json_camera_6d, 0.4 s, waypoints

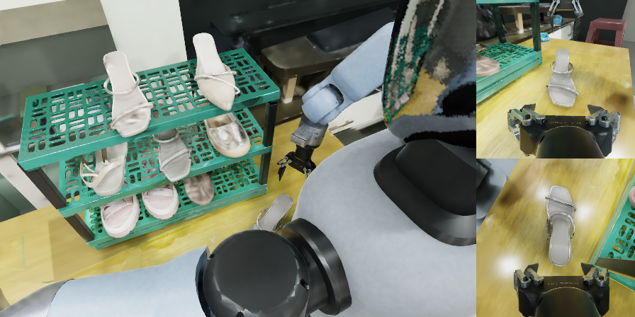R 170 90 913, -15 78 61, -78 -47 41, 83. L -39 306 806, 55 -18 82, 78 47 -42, 99. Camera 887, 0 -66 -75
{"right": {"position": [0.170, 0.090, 0.913], "rotation": [-0.607, 0.417, -0.677, -0.781, -0.471, 0.409], "gripper": 0.083}, "left": {"position": [-0.039, 0.306, 0.806], "rotation": [0.309, -0.862, -0.402, 0.776, 0.473, -0.417], "gripper": 0.099}}

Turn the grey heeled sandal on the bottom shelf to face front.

{"right": {"position": [0.186, 0.069, 0.914], "rotation": [-0.606, 0.398, -0.689, -0.779, -0.472, 0.413], "gripper": 0.084}, "left": {"position": [-0.039, 0.306, 0.806], "rotation": [0.308, -0.862, -0.401, 0.777, 0.472, -0.417], "gripper": 0.100}}
